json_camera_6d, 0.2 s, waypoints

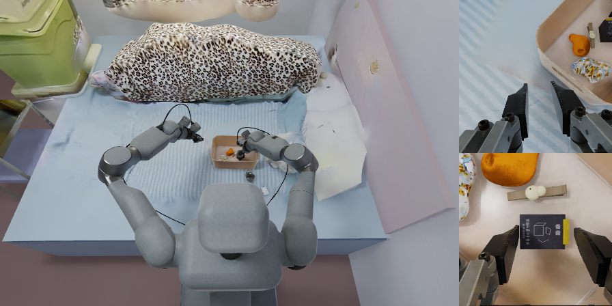R 77 11 1560, -20 28 94, 78 -54 32, 54. L -167 -87 1441, 39 9 92, 70 62 -36, 22. Camera 1383, 1 -51 -86
{"right": {"position": [0.077, 0.011, 1.560], "rotation": [-0.595, -0.796, 0.114, 0.779, -0.537, 0.323], "gripper": 0.054}, "left": {"position": [-0.167, -0.087, 1.441], "rotation": [0.601, -0.780, -0.174, 0.699, 0.618, -0.359], "gripper": 0.022}}

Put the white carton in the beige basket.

{"right": {"position": [0.082, -0.006, 1.511], "rotation": [-0.586, -0.803, 0.113, 0.785, -0.527, 0.325], "gripper": 0.054}, "left": {"position": [-0.167, -0.086, 1.441], "rotation": [0.600, -0.781, -0.174, 0.699, 0.618, -0.359], "gripper": 0.023}}
